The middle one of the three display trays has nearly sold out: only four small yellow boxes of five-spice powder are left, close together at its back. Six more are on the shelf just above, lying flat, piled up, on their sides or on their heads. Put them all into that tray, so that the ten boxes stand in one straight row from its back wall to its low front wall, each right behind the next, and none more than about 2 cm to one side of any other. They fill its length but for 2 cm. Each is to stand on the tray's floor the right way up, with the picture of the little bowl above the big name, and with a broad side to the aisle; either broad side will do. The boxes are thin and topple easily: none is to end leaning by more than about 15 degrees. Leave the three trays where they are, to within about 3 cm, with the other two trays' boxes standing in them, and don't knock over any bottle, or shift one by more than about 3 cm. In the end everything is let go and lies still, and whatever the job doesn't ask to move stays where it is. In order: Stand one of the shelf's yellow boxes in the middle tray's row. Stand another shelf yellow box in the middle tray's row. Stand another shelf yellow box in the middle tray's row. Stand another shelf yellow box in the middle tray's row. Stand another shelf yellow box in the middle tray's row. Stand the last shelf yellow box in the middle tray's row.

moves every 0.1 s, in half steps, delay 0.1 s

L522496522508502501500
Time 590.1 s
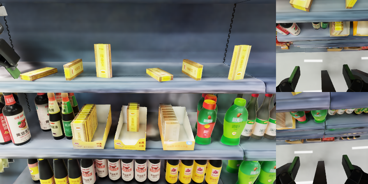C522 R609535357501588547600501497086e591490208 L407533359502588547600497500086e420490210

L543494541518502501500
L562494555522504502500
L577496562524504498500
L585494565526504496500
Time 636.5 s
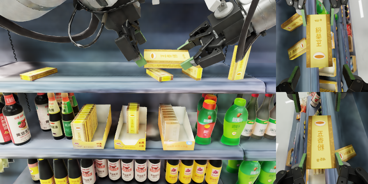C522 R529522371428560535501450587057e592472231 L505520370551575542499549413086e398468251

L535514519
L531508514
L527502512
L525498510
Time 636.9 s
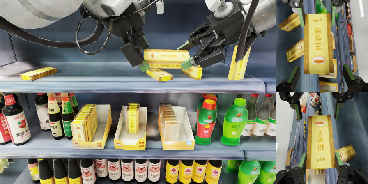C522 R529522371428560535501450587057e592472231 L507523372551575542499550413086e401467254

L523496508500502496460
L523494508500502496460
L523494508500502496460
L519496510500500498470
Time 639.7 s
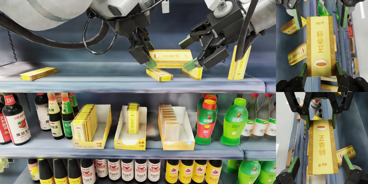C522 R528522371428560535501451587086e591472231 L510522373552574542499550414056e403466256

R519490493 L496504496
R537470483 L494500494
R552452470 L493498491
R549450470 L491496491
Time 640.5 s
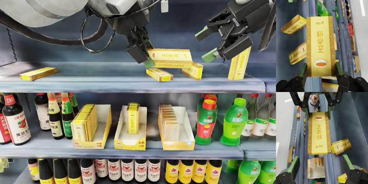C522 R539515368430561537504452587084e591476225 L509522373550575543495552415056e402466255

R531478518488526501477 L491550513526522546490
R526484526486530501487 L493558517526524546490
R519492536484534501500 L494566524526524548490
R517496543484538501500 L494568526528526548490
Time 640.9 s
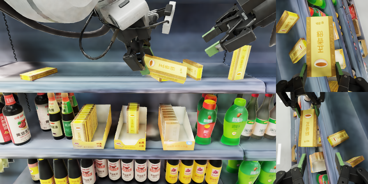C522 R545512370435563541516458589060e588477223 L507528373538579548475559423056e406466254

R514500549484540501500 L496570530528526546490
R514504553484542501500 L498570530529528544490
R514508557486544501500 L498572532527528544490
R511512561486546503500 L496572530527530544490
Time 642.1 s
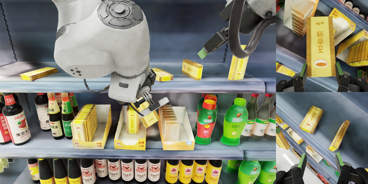C522 R553520388464570561574481565060e573476230 L498557384506570571415540467056e425464262

R513526541497546516500 L491566517517534537490
R515528537499546518500 L490564519517534537490
R515526533501544518500 L490562519517532535490
R514524529501538516500 L492558519516528531490
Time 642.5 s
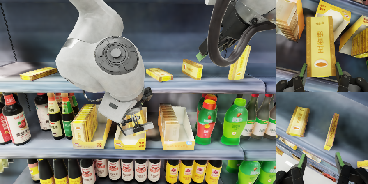C522 R555524393474570566588489546060e568476233 L493567386504563577404523485056e428464267

R510520525503532514500 L497550518514524527490
R508514523503526512500 L503542516512520521490
R507512519503522512500 L505534512509516517490
R505510516503518510500 L507528511507514513490
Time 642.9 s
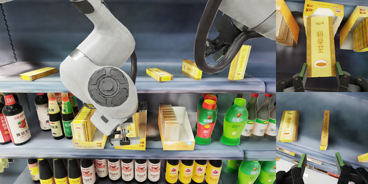C522 R558527396481569570595494532060e564476235 L489574388503557582400509497056e429464273

R503508514503514508500 L507524509505512510490
R501508514504512506500 L508524507505512508490
R501508514504512506500 L508524505505512508490
R501508514504512506500 L508524505505512508490
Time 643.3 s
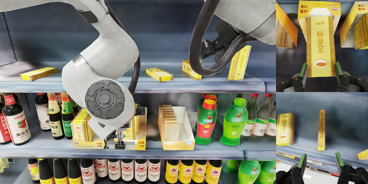C522 R559528397483568571597498525060e563477236 L488577390504554584400503502056e430464276

R501506512504510506500e501494512 L508524503504510506490
R499504510504506504500e503494510 L508518499502506504490
R497502510 L510514497
R493502508 L510510495
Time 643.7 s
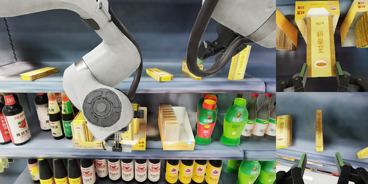C522 R560529398485568572598499521060e562477237 L488579391505553585400500505056e430464278

R493502508 L512508495
R494500506 L512508495
R492502505 L510508497
R494500504 L506506498
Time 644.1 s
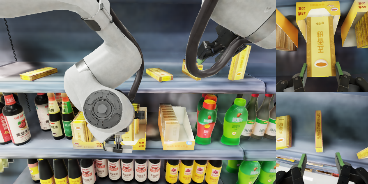C522 R560529398485567573598500520060e562476237 L489579390505553585400500506056e430464279

R494500502 L502504500
R496498502
hold
hold
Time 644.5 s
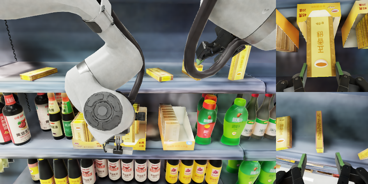C522 R559529398485567573598500520060e562476238 L489580390506553585400500507056e430465280

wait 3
R495512516 L504504530
R492524531 L505510561
R489532539 L506514573
R491536543 L507528587
R494536548 L507540593
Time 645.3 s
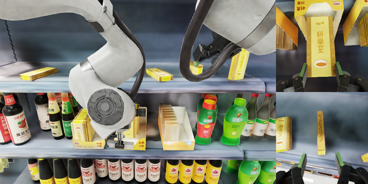C522 R557532401485566573598500520060e564474241 L490579397506551586400500507056e430465285

R497530544 L507542585
R499526542 L509552587
R497524542 L509558587
R499518534 L509550571
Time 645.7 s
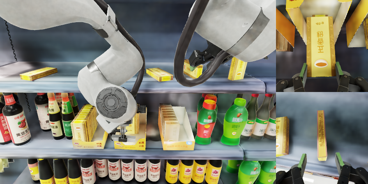C522 R556537406485567573598500520060e566470249 L490583409506551586400502506056e430469298

R500516530 L507556567498502506490
R500514526 L505554561498504506490
R502510520 L504546548498504506490
R503506516 L503546542
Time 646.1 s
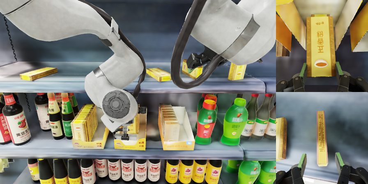C522 R555540409485567573598501520060e568468255 L491589418506552585400502506056e430474309

R503504514 L503542536
R503502512 L501538532
R503500510 L500532522
R505498508 L501528518
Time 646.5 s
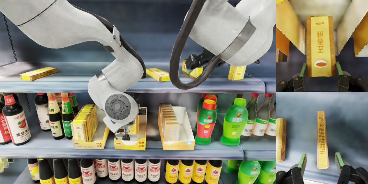C522 R555541410484567573598501520060e569468257 L492594423507552585400502507056e430478315

R506498506 L499526516500502506490
R508498507 L499526516500502506490
R508498507 L497526514500502506490
R506498504 L497526514
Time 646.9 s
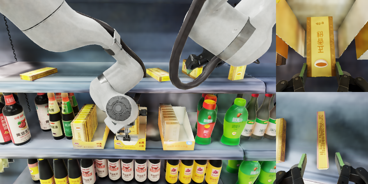C522 R555541411484567573598501520060e569468258 L492597426507552585400502507056e430480318

R504498502 L499526512
R500500502 L499522510
R498500500498500500460 L498518506
R498502500498500500460 L498514502
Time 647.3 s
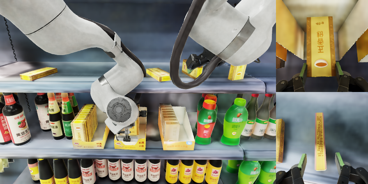C522 R556541412485567573598500520059e568468258 L492599427507552585400502507056e430481320

R498502498498500502460 L498512500
R498502498498500502460 L496510500
R498500498498500502463 L496510500
R500500498498500502472 L498508500
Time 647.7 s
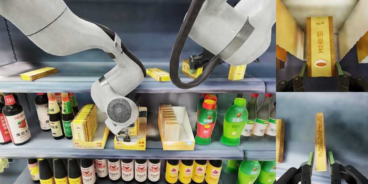C522 R556541412485567573598500520025e568468258 L492599427507552585400502507056e431482321

R500500498500500502481 L500506500
R500500498500500500484
R500500498500500500484
R500500498500500500484
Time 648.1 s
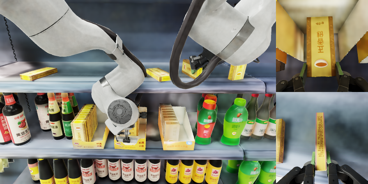C522 R556541412485567573598500521018e568468258 L492600427507552585400500508056e432482321

hold
hold
hold
hold
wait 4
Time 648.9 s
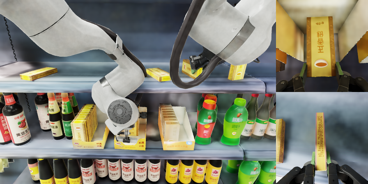C522 R556541412484567573598500521018e568468258 L492600427507552585400500508056e432482321

hold
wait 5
R505476492 L498502500500498500530
R505452484 L498502500500498500530
R509440465502500504490 L497496492500498500530
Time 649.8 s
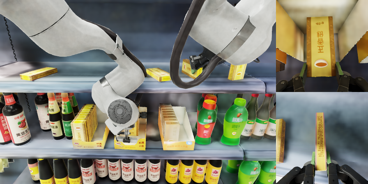C522 R556540411484567573598500521018e568468257 L492600427506552585400500507061e432482321

R510432445506498506490 L499488484500500500521
R512440423509494513490 L497470460501496492511
R513454405511492515490 L497454436499490484500
R514468401509490517490 L495438413500486474500
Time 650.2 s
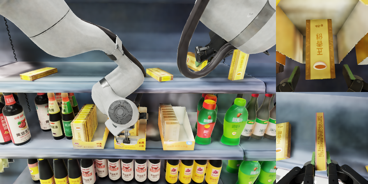C522 R557532406480565574597505522018e569470247 L492601426505553584400501506086e432482320

R514476403509488515490 L494422399501482466500
R511480417509490515490 L490420401502482468500
R508484424509488513490 L502418402498480472500
R507486430507488515490 L513420405496478476500
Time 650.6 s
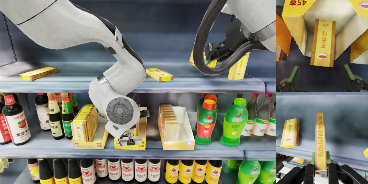C522 R559529394472560575596513526018e573474233 L492595416505554584401514497086e432476311

R507486432507486515490 L527418408494478477500
R504488448507488511490e525532440 L526430426495484484500
R502488452507488513490e526532444 L530432428495486486500
R500490452507486515490 L532432428493486485500
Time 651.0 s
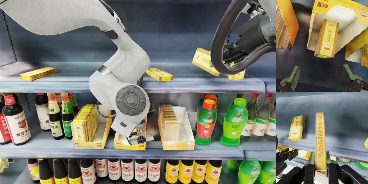C522 R561528386464557574593520530018e577478224 L497586406501557582404524484086e432470300

R502490450507484517490 L538430425489484483500
R501488460507486513490 L531438438493490487500
R501488464507486513490 L531432438493492485500
R497488466507484515490 L531430436491494483500
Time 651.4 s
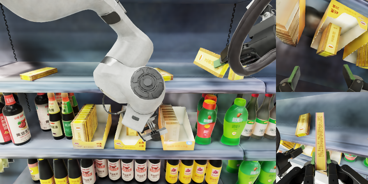C522 R562528380455553572589527536018e581481219 L503579398498562578408530474086e433468292

R497490466507482519490 L537424433489494481500
R496490472507484515490 L529432442493496483500
R496490478507484515490 L528428444493498481500
R492490479507482517490 L528424444492500479500
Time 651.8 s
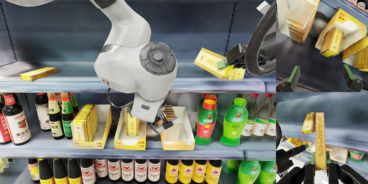C522 R562528376446549568584534542018e585483216 L509571392501568574412536468086e432466284

R491490481507480519490 L533416442490502477500
R493490485507484515490 L522428454495504482500
R491490491505484514490 L518424455496506480500
R486490497505482516490 L518422453494508477500
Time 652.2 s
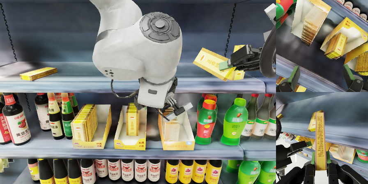C522 R562528373437545564578541548018e588483216 L516561386509572569417543465086e430464276

R484492501503478518490 L522412450492510473500
R488492505503482514490 L515426457496508478500
R485492511503482514490 L513422457496508478500
R479488516503480514490 L514420455494510475500
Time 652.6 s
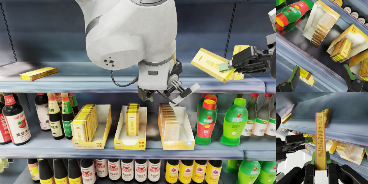C522 R560529371428540557570547554018e591481218 L520551382520574564421551465086e427464269

R475486518503478516490 L518410453492512473500
R480484523503482514490 L509426461496508480500
R476484524501482514490 L503422462492508479500
R470482524501480516490e509458571 L501418464488510479500
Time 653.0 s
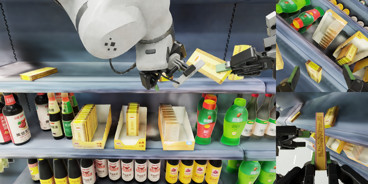C522 R557529370421535550561553559018e594477223 L524539378532574559427559466086e421463265

R462480523501478518490 L499408466484512479500
R470482526503482514490 L496424472485508485500
R466482525503482514490 L487420481483510487500
R460478523501480514490 L479418490481512486500
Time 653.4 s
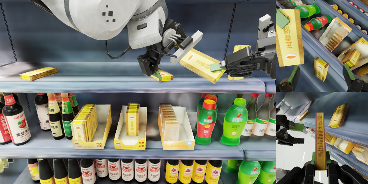C522 R552529370414530541551559563018e596473230 L524528376542574552432564464086e414463264

R452474520501478516490 L474412500479514484500
R460474523503480514490 L476424500483512487500
R464476523503482512490 L476434500485514489500
R468476524503484512490 L480444498487514491500
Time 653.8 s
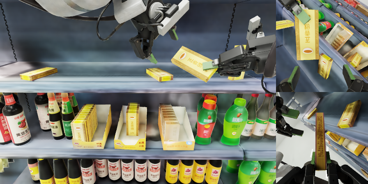C522 R546528370409526531540563566018e598470237 L520517378551575542435566462086e408464265

R470476522503486510490 L482450501487514493500
R472476520503488510490 L484456501489512493500
R476478520503492508490 L486462499490510495500
R480478519505492508490 L488468495492510495500
